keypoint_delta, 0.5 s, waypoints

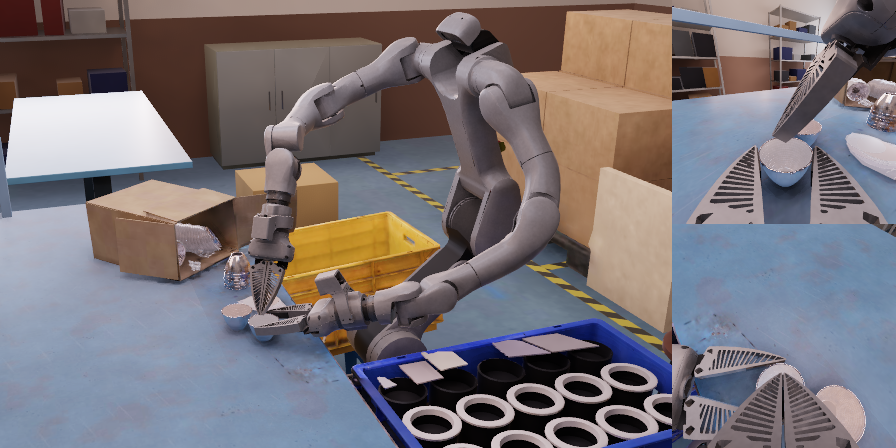R -168 783 1584, -14 87 -48, -97 -1 26, 0. L -156 815 1583, -93 26 25, 26 -1 97, 71. Camera 857, 0 34 94, 100 0 0

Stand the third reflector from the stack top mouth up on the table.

R495481521540498487460498509 L500500500505498519496500485
